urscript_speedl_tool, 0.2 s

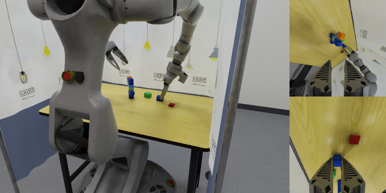R 115 498 1228, -32 94 11, -34 -1 -94, 31. L -139 290 1240, 66 69 -29, 70 -44 56, 58. Camera 529, 0 38 93, 100 0 0

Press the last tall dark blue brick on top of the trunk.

speedl(in_tool([-0.002, -0.004, -0.012, 0.01, -0.01, 0.00]), a=5) # right
rq_move(255) # right
speedl(in_tool([0.000, 0.000, 0.000, 0.00, 0.00, 0.00]), a=5) # left
rq_move(127) # left
